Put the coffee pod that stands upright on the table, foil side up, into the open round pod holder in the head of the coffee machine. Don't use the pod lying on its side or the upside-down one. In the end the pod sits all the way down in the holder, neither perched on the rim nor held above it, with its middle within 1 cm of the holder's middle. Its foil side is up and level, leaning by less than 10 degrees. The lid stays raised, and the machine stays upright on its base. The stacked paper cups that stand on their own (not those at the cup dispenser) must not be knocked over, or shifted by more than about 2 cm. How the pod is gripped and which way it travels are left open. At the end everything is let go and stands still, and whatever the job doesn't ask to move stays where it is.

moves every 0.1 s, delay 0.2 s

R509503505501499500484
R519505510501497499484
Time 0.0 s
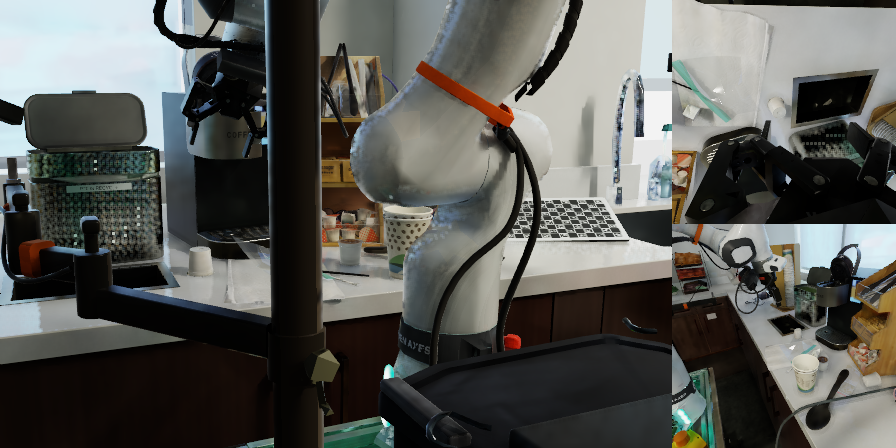C512 R449533543466593515410472467087e536440439

R531508518503495498487
R540510523504492497500
R541510524504492497500
R542511524505490497500
R542511524506489496500
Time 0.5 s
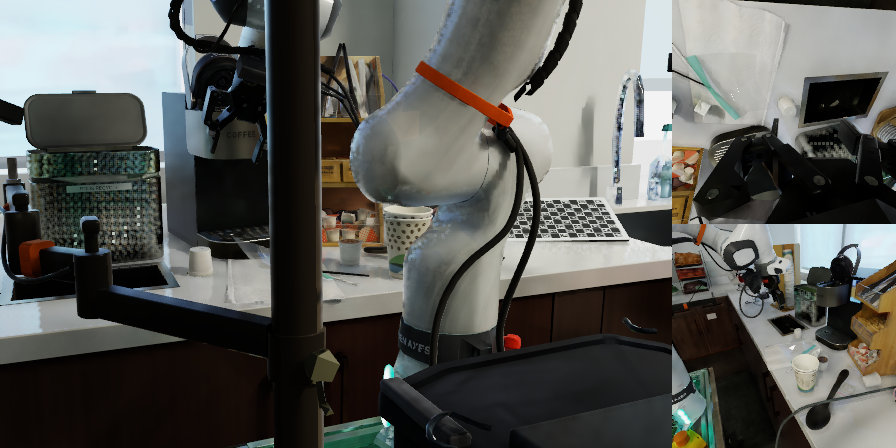C512 R460535549467593515411475461072e537440440

R541511524506489496500
R542512525507489496500
R542512526507488496500
R542512526507488495500
R543512526507487495500
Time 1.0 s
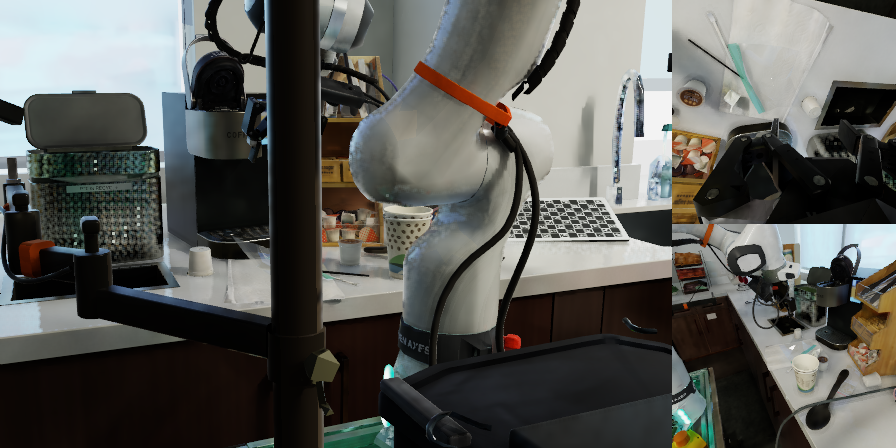C512 R475540557469594516416481449072e538440442

R543512527507487495500
R542511527507487495500
R542512528507488495500
R542512529507488495500
R541512530507488495500
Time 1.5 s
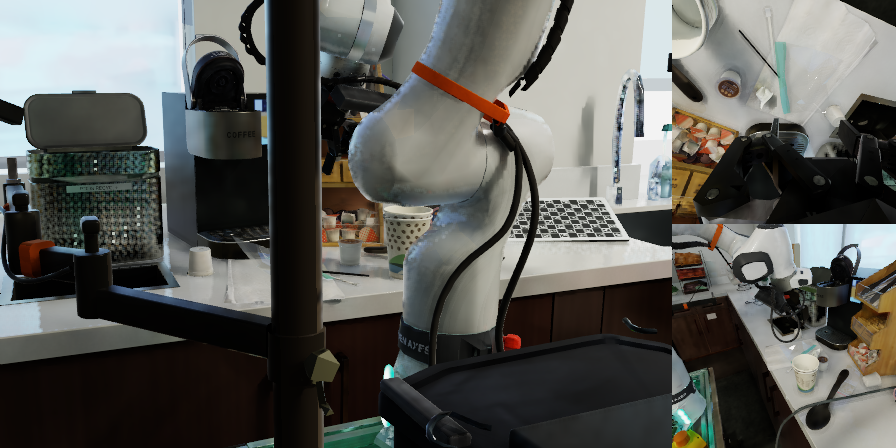C512 R489544564471594518423488437072e538440446

R540515531506488495500
R538518533506489496500
R536520533506490496500
R527523532505492497500
R518524529504494498500
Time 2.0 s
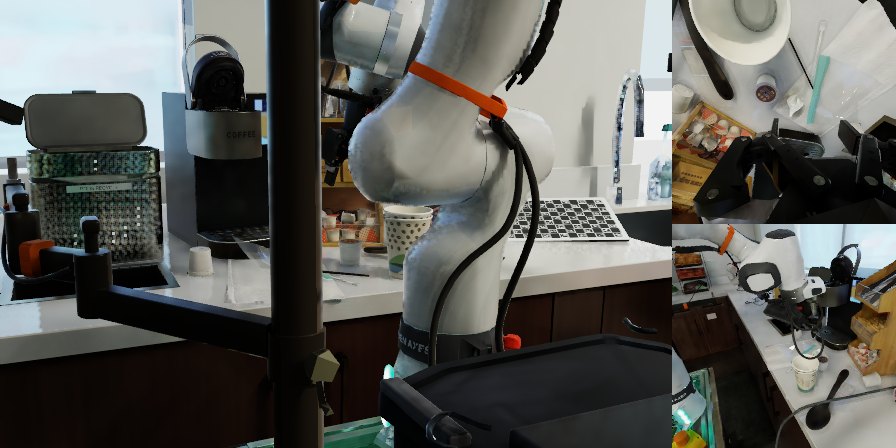C512 R504550572473594520431496427072e538440452

R511523526503495498500
R506520523502496499500
R505516521502496499500
R503509517502497499500
R501506515503498499500
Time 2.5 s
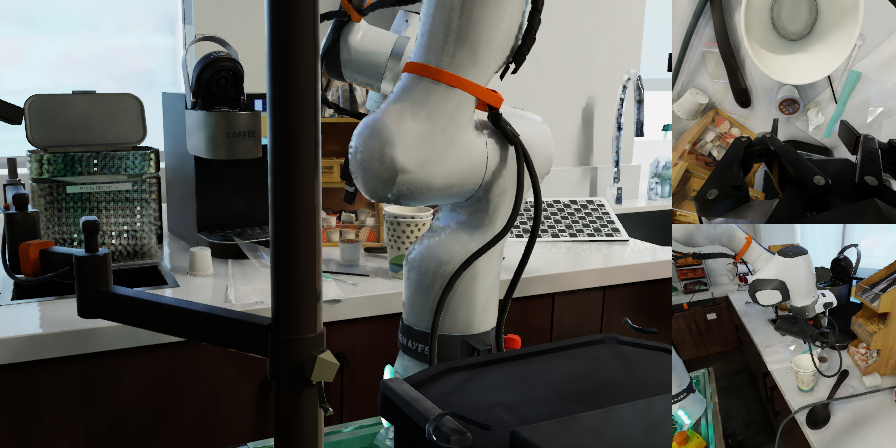C512 R510559578473594520435498424072e534440461

R499505513
R498505512
R499506512
R499507512
R499507512
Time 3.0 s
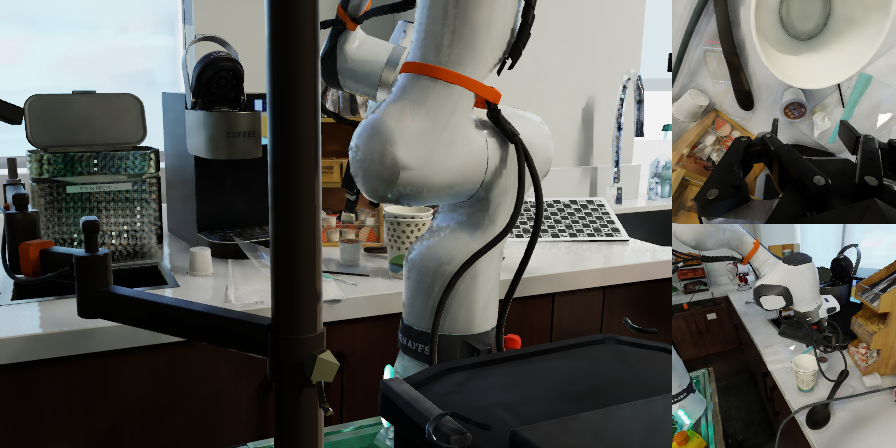C512 R510563580474594520436499423072e532441466

R500504511
R500501510
R500499510
R500497509
R500497509
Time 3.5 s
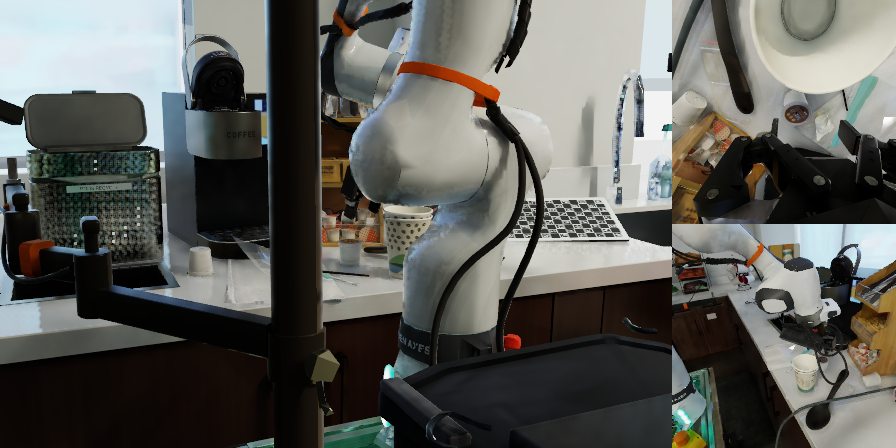C512 R510565580474594520436499423072e530441468

R500497509
R500498507
R500499505
R500500502
hold
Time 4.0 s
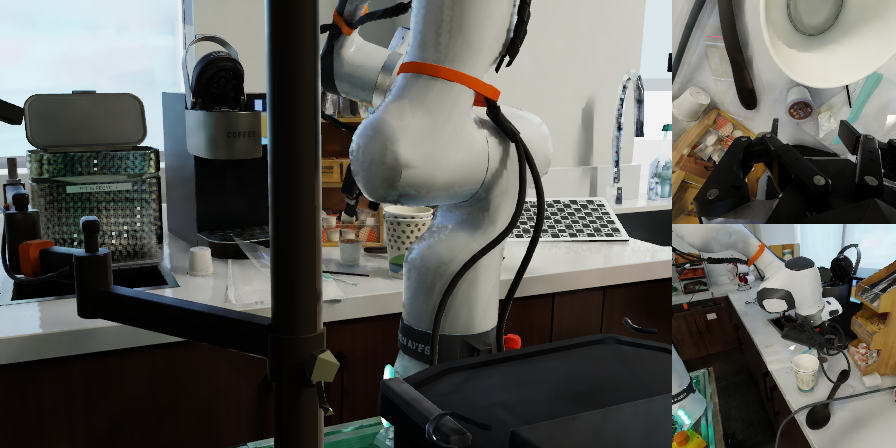C512 R510564582474594522437500423072e530442468

hold
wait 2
R497509502
R494518505
R492527507
R492530508
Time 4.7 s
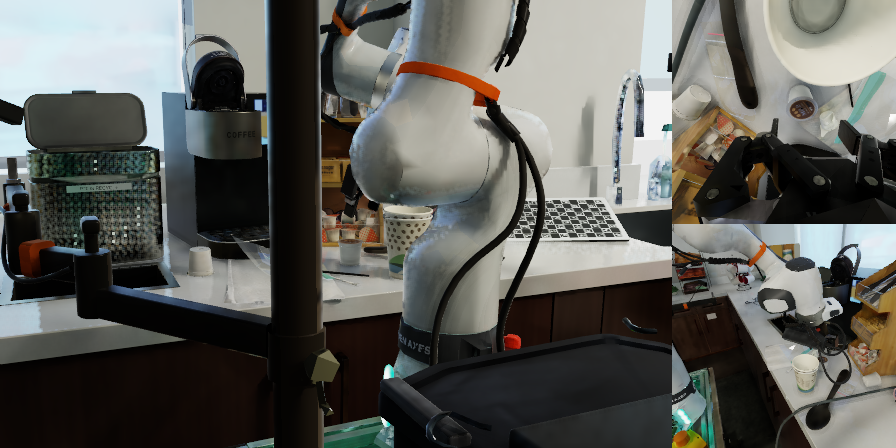C512 R509566583473594522436500423072e528442471

R493529508
R493524508
R494518507
R495514506
R495511505
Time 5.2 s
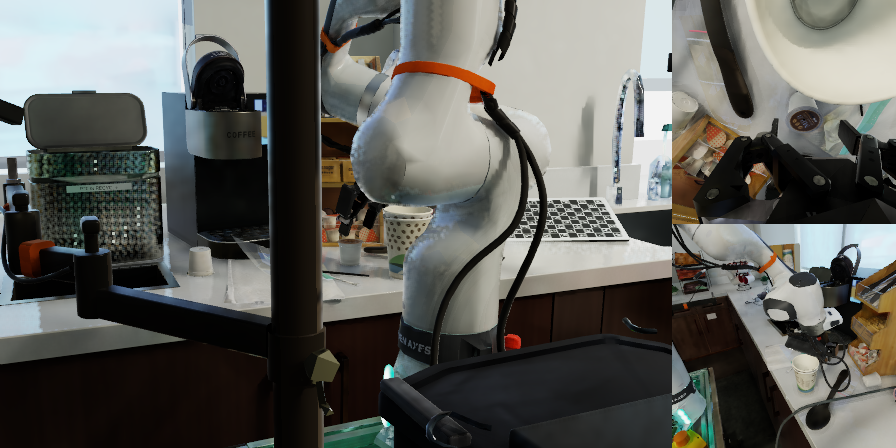C512 R507575585474594522436500423072e524445477

R495510504
R495509504
R496510504
R496508503
R497506502
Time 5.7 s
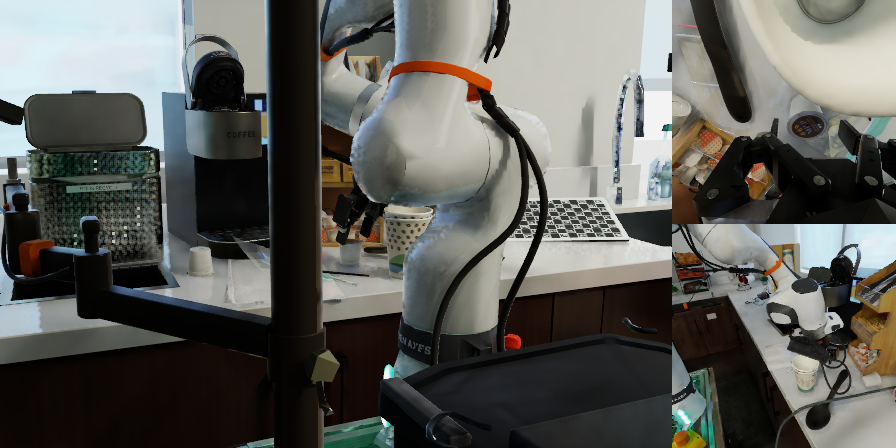C512 R506579586474594522437501423072e521446481

R498503502
hold
hold
hold
hold
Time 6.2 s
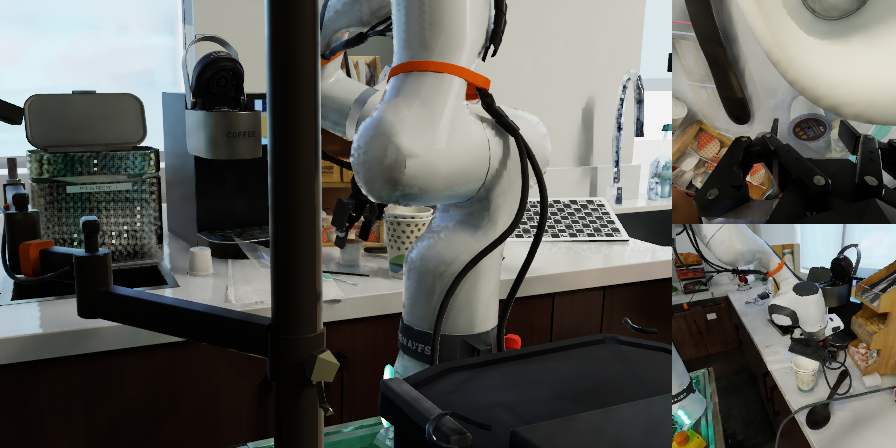C512 R505580587474594522437501423072e520447482

hold
hold
hold
hold
hold
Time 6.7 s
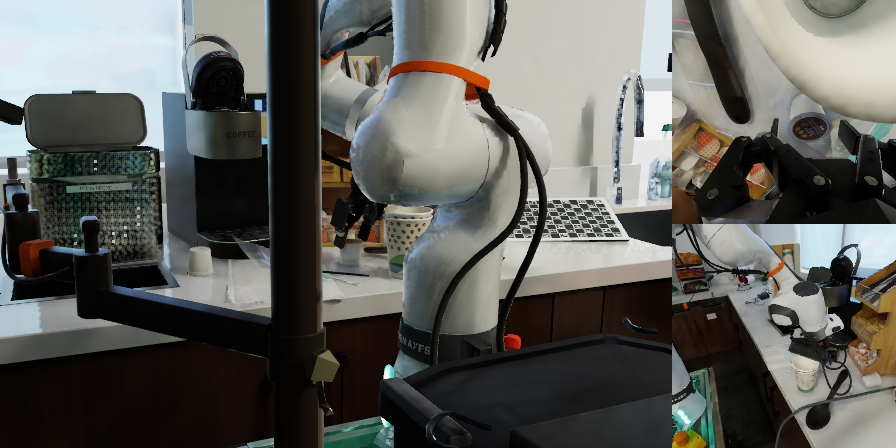C512 R505580587474594522437501423072e520447482

hold
R500500499499500501460
R500500499499500501460
R500500499499500501460
R500500499499500501460
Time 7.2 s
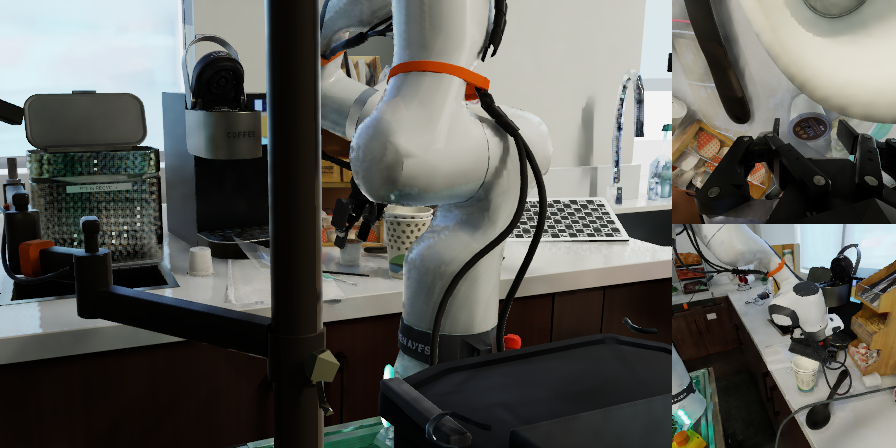C512 R505580587474594522436500423058e520447482

R499500499499500500460
R499500499499500500460
R499500499499499500460
hold
hold
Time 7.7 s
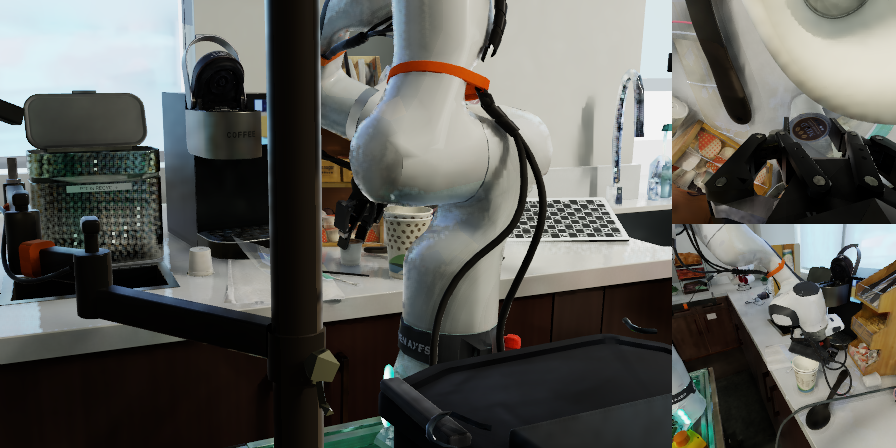C512 R505580587474594522436500423049e520447482

hold
hold
hold
hold
hold
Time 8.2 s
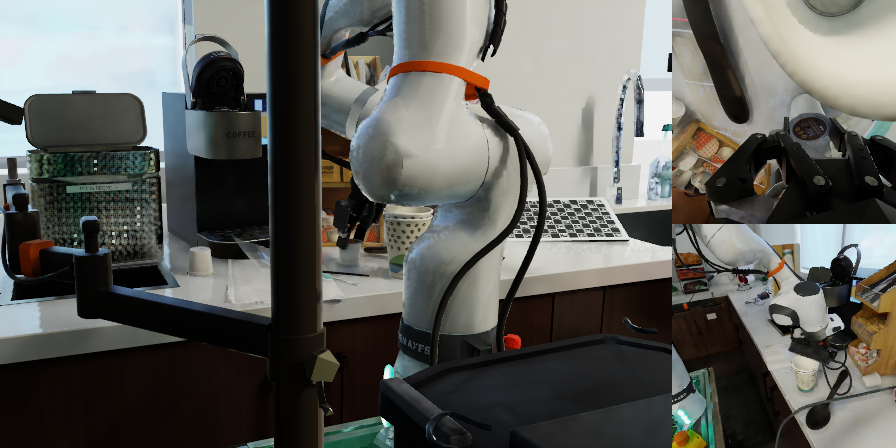C512 R505580587473594521437500422049e520447482

hold
R501488500
R501476500
R498453499500502501490
R494434497501503502490
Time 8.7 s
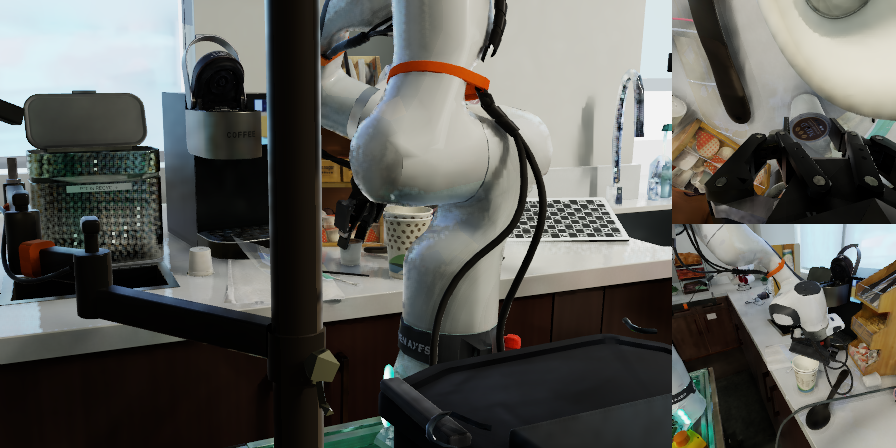C512 R506578588475595520438501422049e522446479

R487419494501506503490
R482413490501508504490
R475413488501510504490
R471417487501511504490
R465421487501511503490
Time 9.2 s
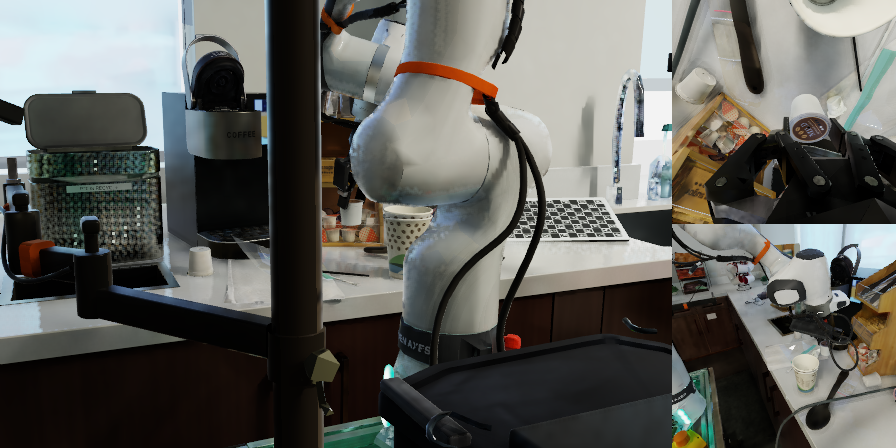C512 R504552589477595523433501426049e529442468

R461425487500512503490
R459427488500513502490
R459428489500513502490
R459430492500513501490
R458431494500513501490
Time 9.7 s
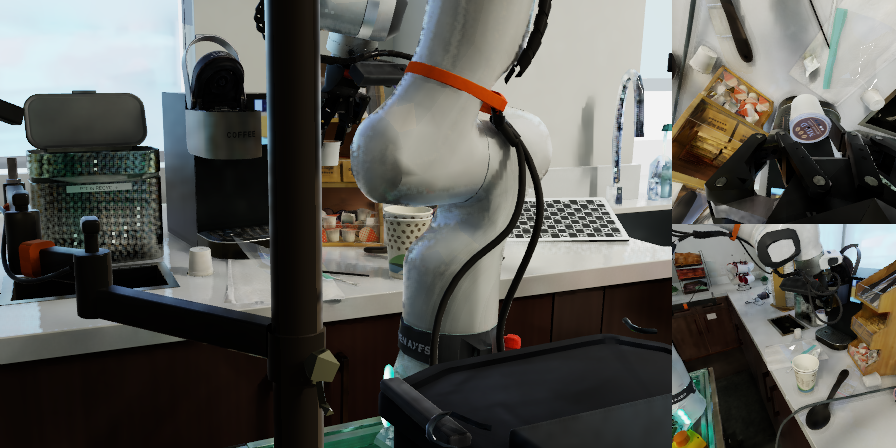C512 R491527586478594526424500435049e534440456

R452438503500513501490
R447444511500512501490
R447461520500510500490
R448477527499508500490
R454490529499507500490
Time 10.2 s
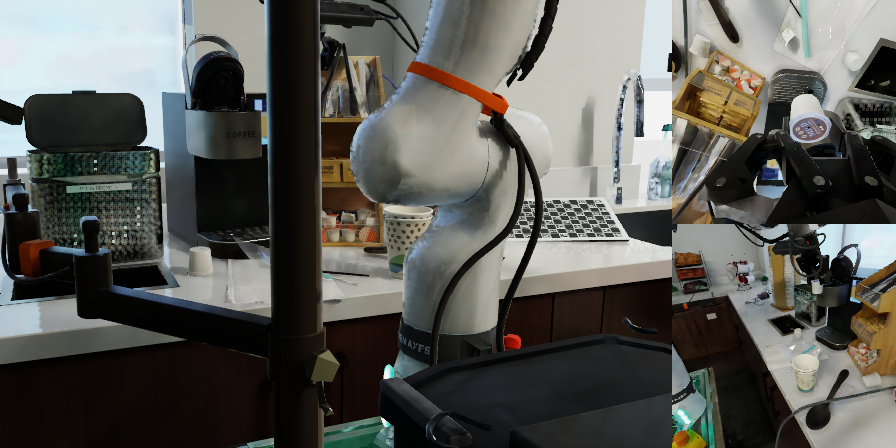C512 R476503586481594530415500447049e532440455

R455499532499505500490
R456502531499503500490
R464501523
R466500520
R469499518
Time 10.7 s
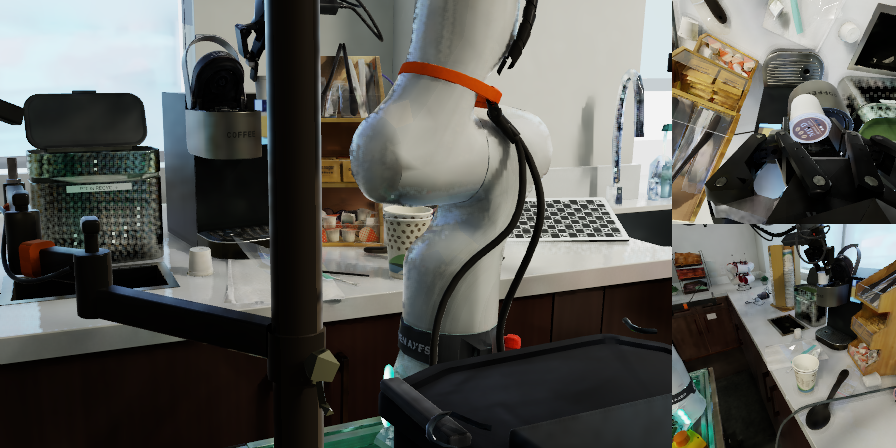C512 R463502596484594530412500452049e524441466

R470498516
R472499513
R473499511
R476499508
R477498506
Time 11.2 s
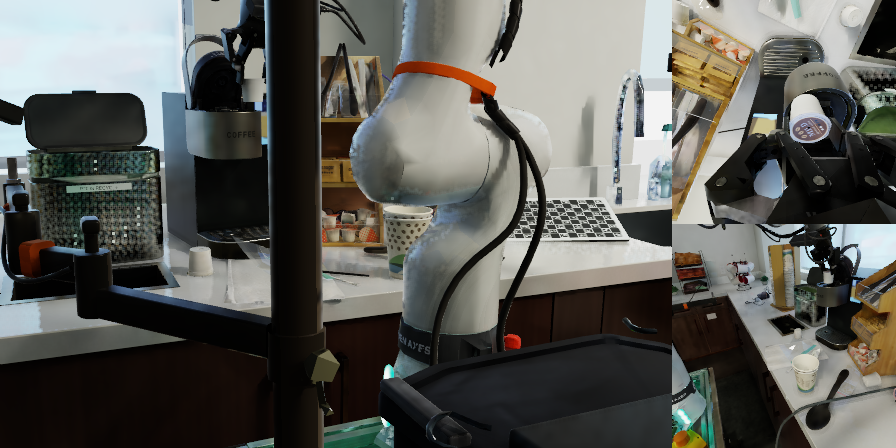C512 R456503603484594530412501452049e519444474

R479498505
R479498504
R479498504
R481498502
R483498501
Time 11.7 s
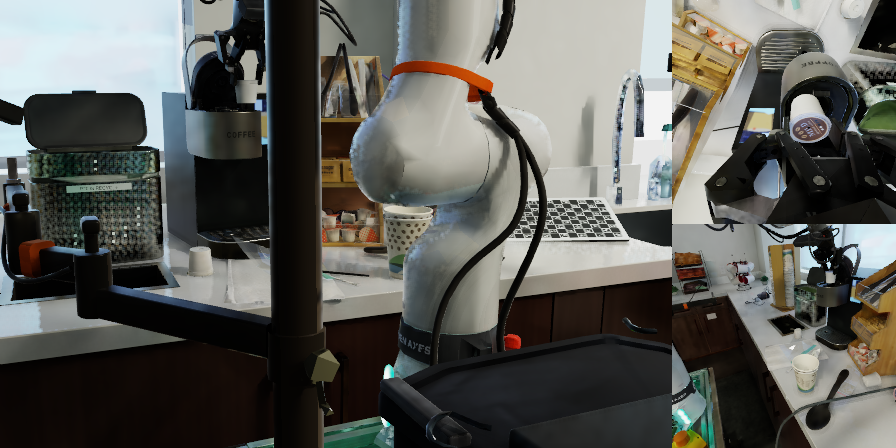C512 R454504606485594530412501452049e517445477

R485497499
R486497497
R486497496
R487497496
R488497496
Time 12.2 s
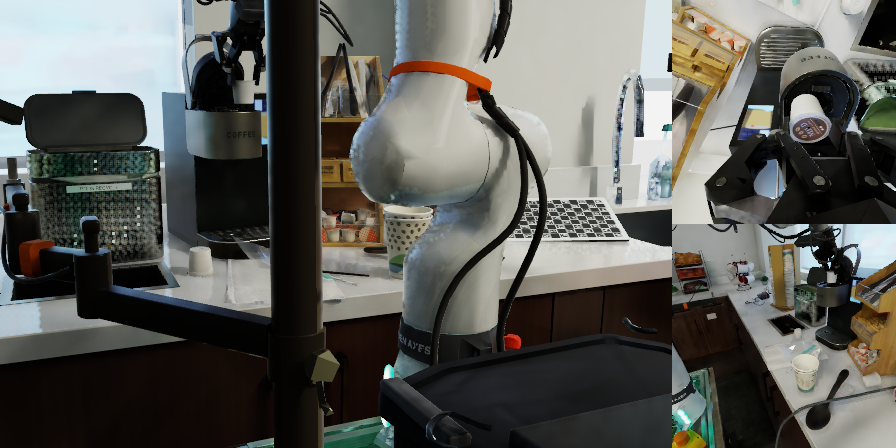C512 R452504607485594530412501452049e515446478

R492498498
R496500499
hold
hold
hold
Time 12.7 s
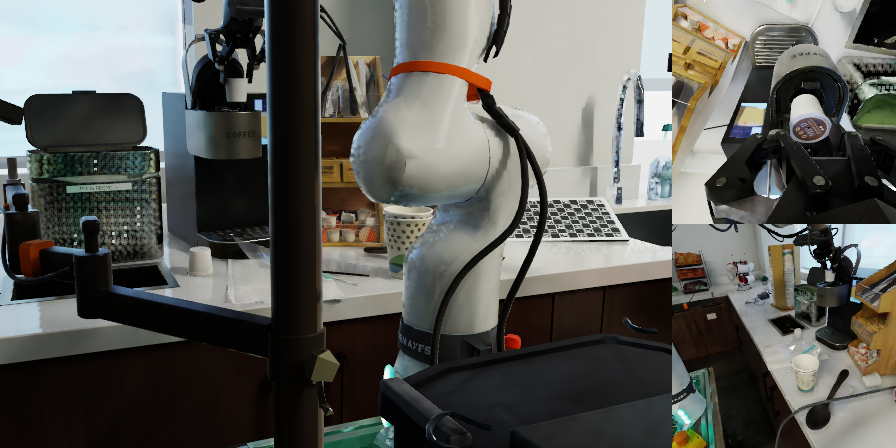C512 R449503606484594530412500452049e515446478

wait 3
R499501502
R498503504
R496504506
R494505507
R494506507
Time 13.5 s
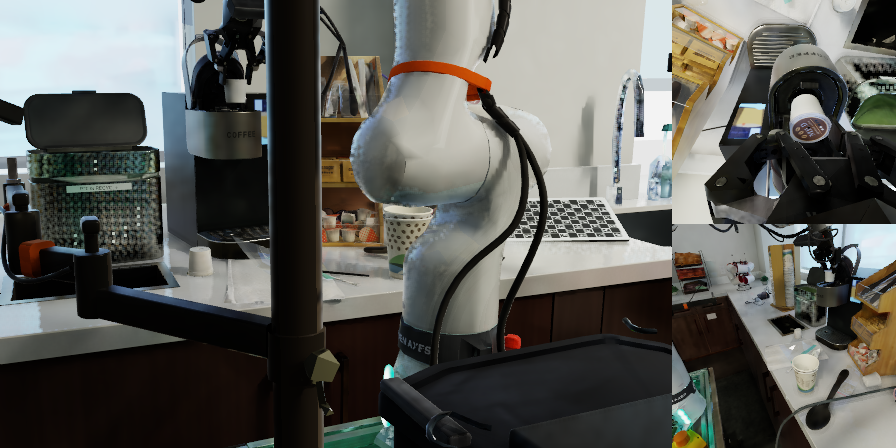C512 R449504606483594529412499452049e514447479

R494506506
R495505505
R496505504
R497504503
R497504502
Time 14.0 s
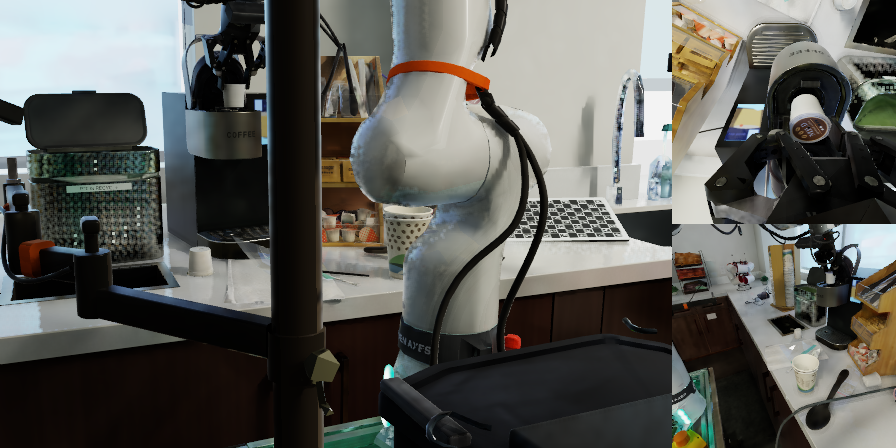C512 R448506607484594529412499452049e513448481

R497504502
R497504502
R497506502
R497507502
R497508502
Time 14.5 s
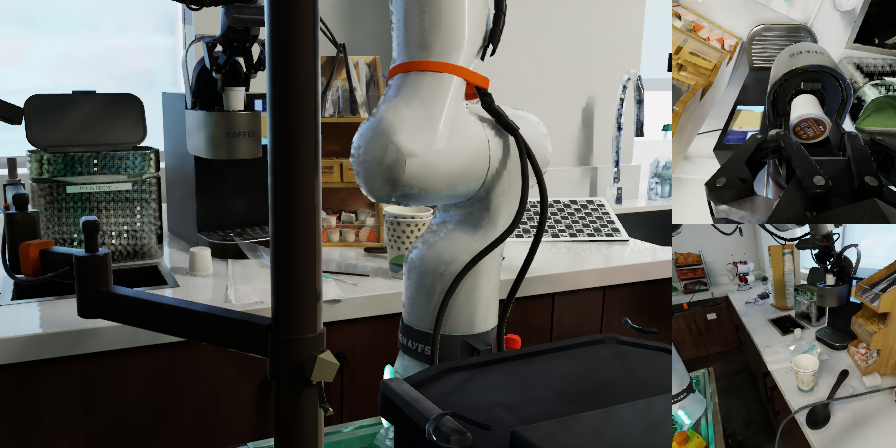C512 R448507607484595528412500452049e513448481

R498510502
R498510501
R498510500
R499508499
R499506499
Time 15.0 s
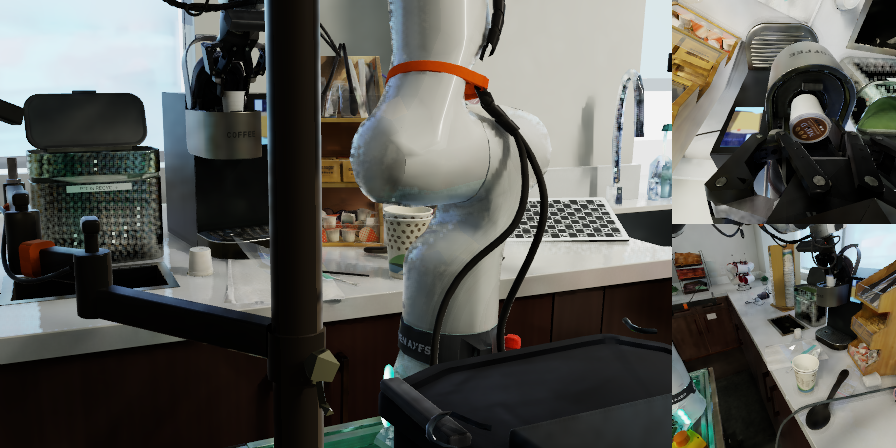C512 R447510608484595528412500452049e513448482

R499504499
R499503499
R499503499
R499503499
R500502498
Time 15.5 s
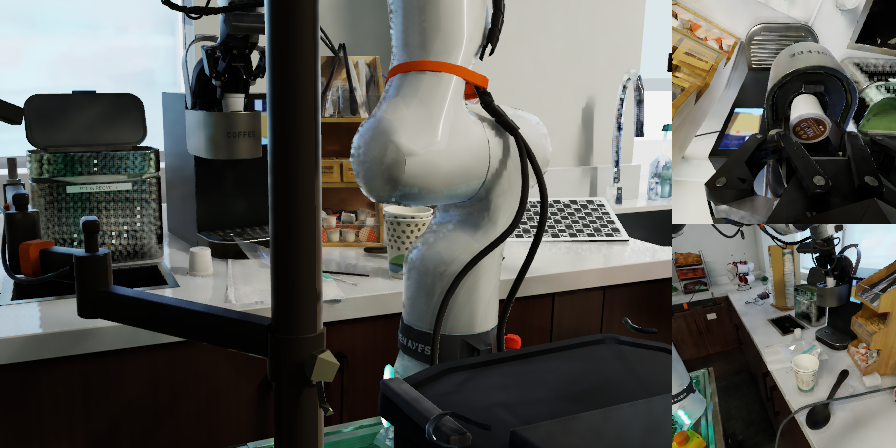C512 R447511609484595528412499452049e512448482

R500501498
R501499498
R501498498
R501498498
R501498498
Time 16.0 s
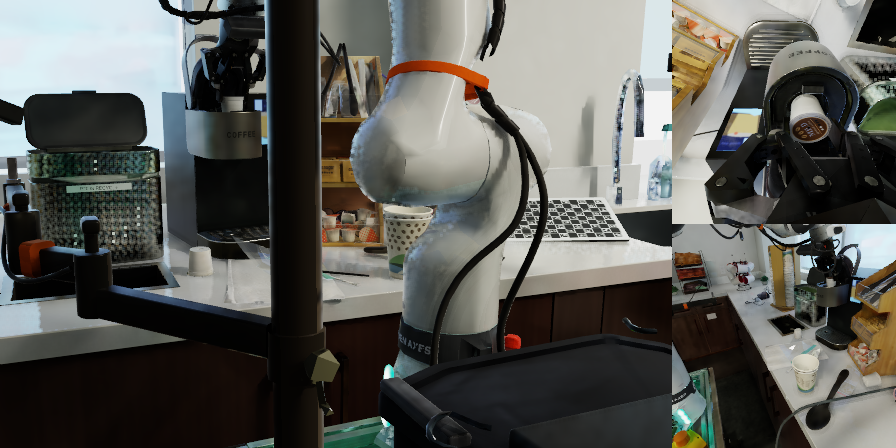C512 R447512608483594530412499452049e513448482

R501498498
hold
hold
hold
hold
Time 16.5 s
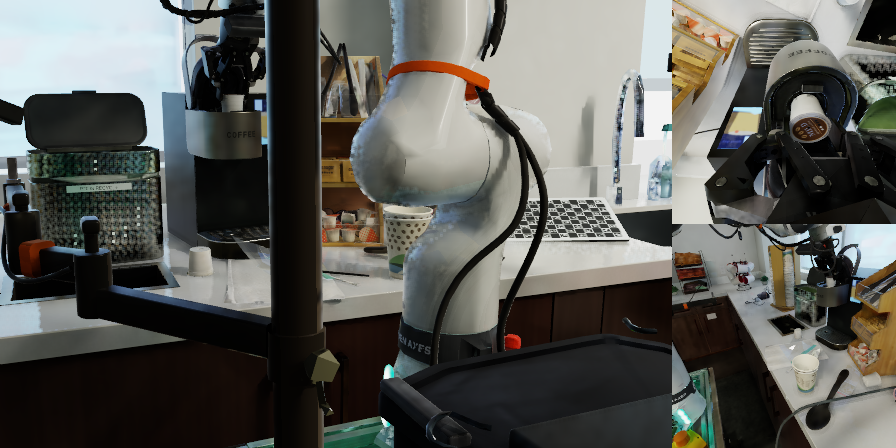C512 R447512608483594530412499452049e513448481

hold
R500504500
R500508500
R500511500
R499512501
R499510502
R499509502
R499507502500500499521
R500506502500500499521
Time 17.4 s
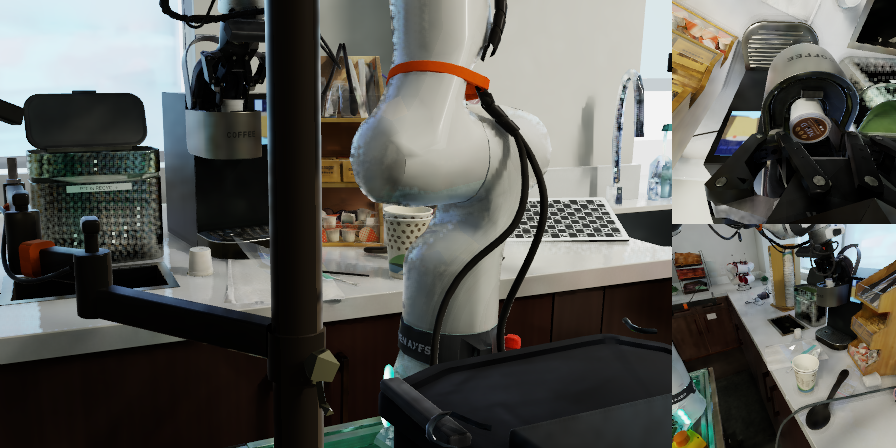C512 R447514608483594530412499452049e513448481

R500506502500500499521
R499504502500500499513
R499501503
R498500504
R498499504
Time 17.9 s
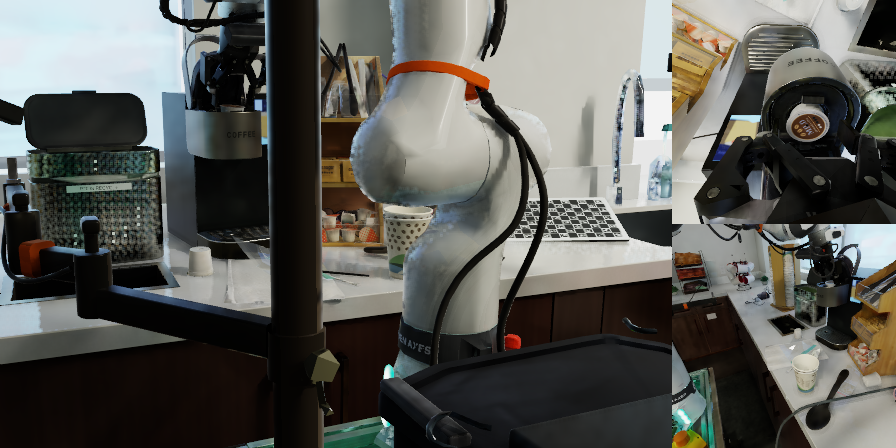C512 R447515607484594529412500452070e513448481

R498499504
R498498504
R498498503
R499498503
R499499502
R501491499
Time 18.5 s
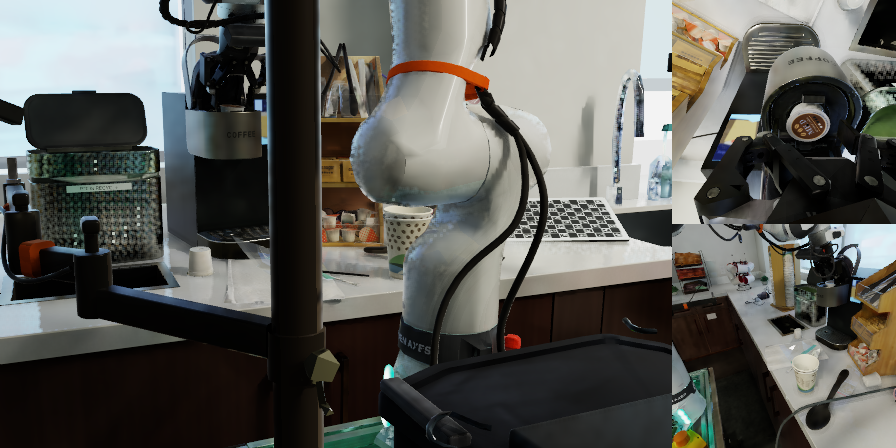C512 R447515608484594530412500452070e513448481

R503483495
R506468489
R510456482
R513448476
R515444473
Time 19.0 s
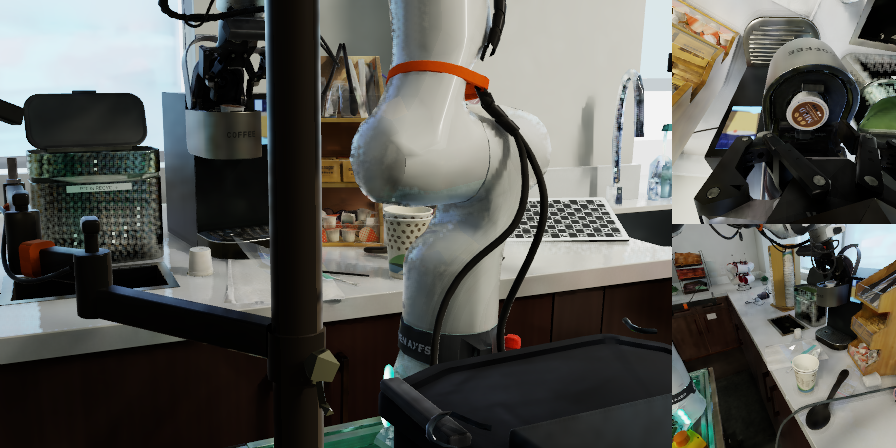C512 R446509608483593531412500452070e513447480

R514453475
R512464478
R509481483
R506493487
R505500490
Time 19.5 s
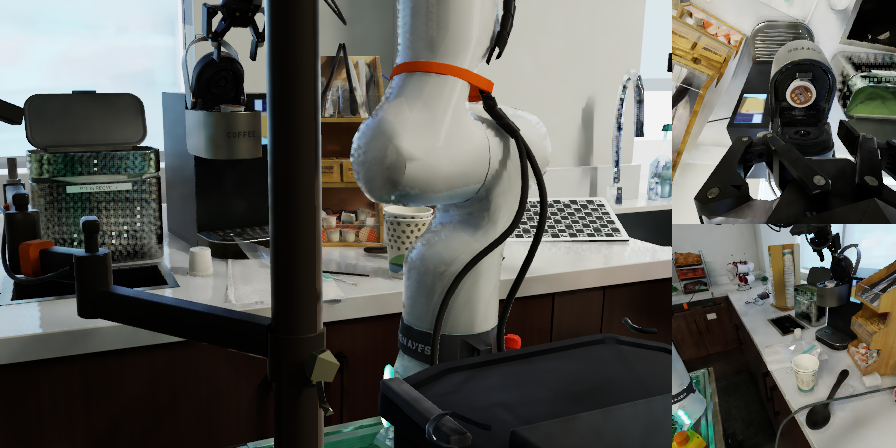C512 R450491603483593532412500452070e516445476

R504501491
R504501491
R503500492
R503499494
R502498495
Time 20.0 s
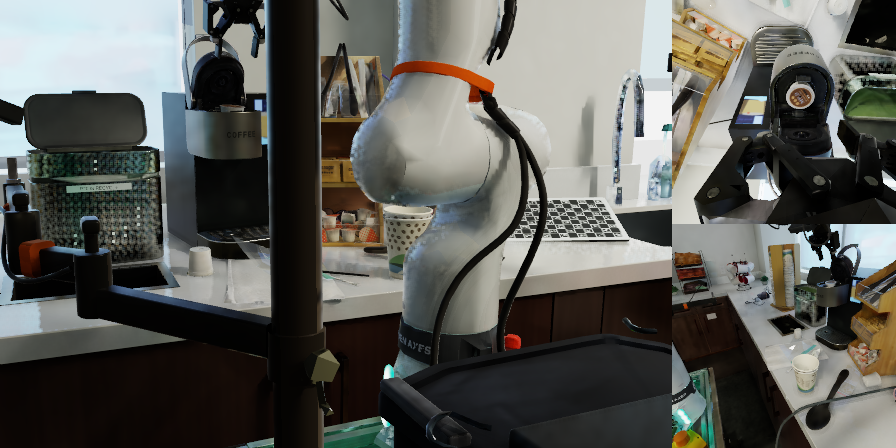C512 R450492602484594530412500452070e517445475

R502498497
R501500498
hold
R500502499
R500502500
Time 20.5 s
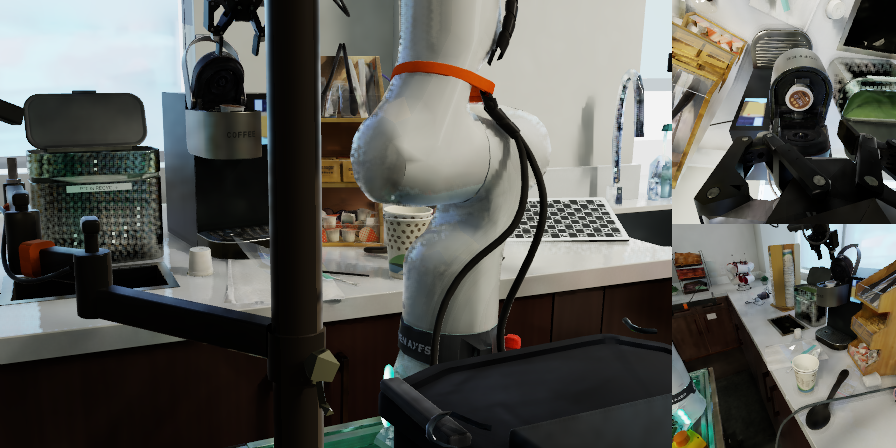C512 R451491601484594530412500452070e517445475

R500502500
hold
hold
hold
hold
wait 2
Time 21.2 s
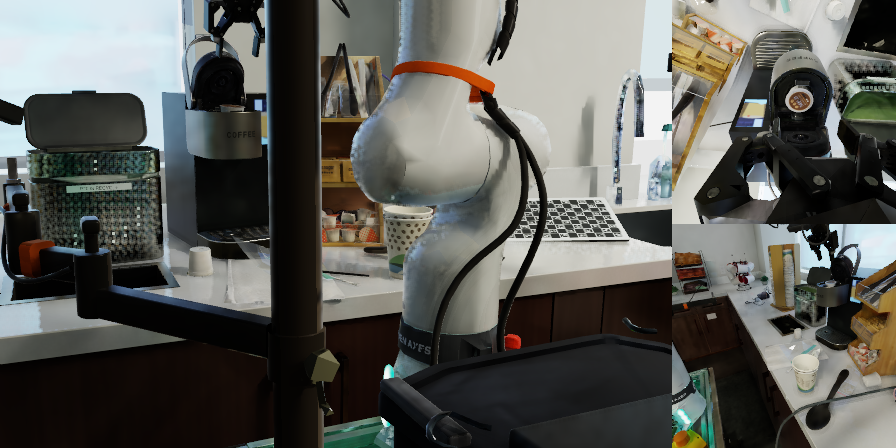C512 R451492601484594529412500452070e517445475

hold
hold
hold
hold
hold
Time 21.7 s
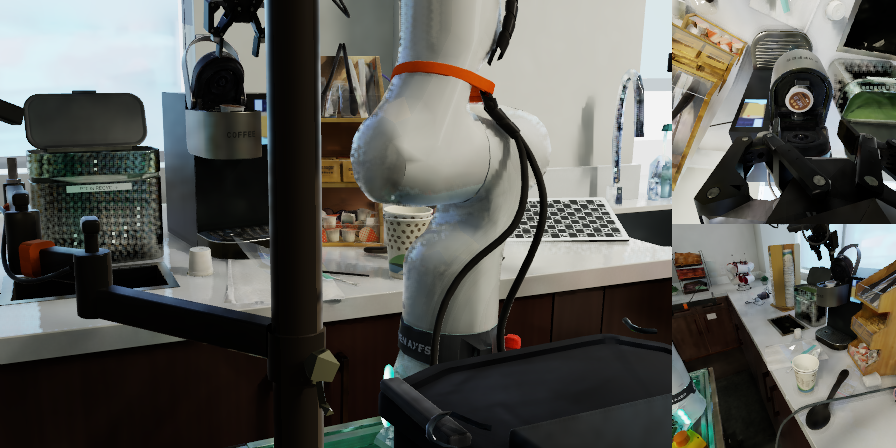C512 R451492601484594529412500452070e517445475

hold
hold
hold
hold
hold
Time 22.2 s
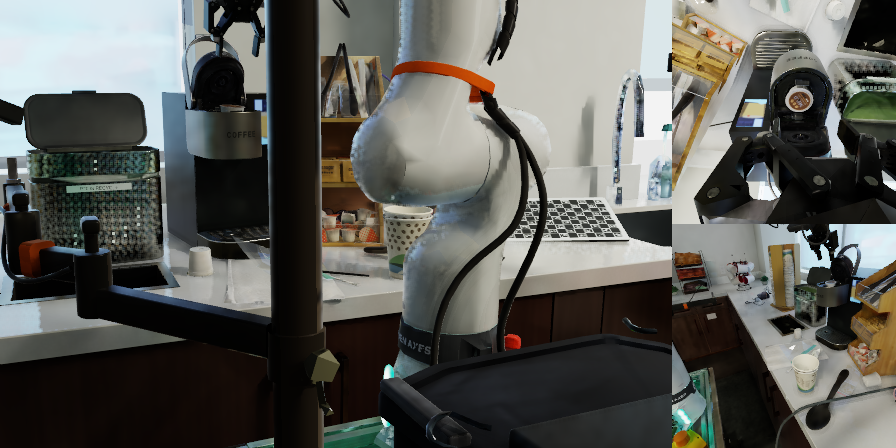C512 R451491601484594529412500452070e517445475

done
